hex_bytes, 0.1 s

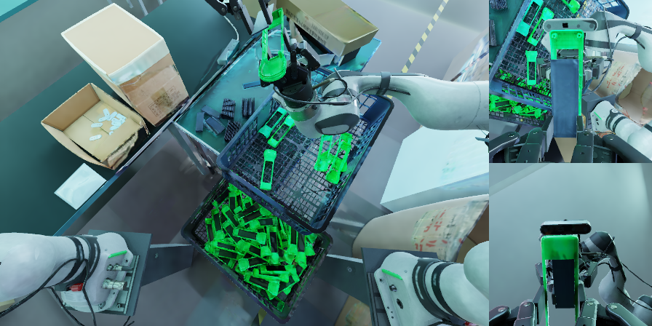R 48 266 362, -46 -88 4, -88 47 5, 40. L 14 206 332, 44 86 -25, 88 -47 -6, 30. Camera 731, -4 93 37, 100 4 0

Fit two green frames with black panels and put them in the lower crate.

80C8037F280180C805FFB802802811800800800FFB
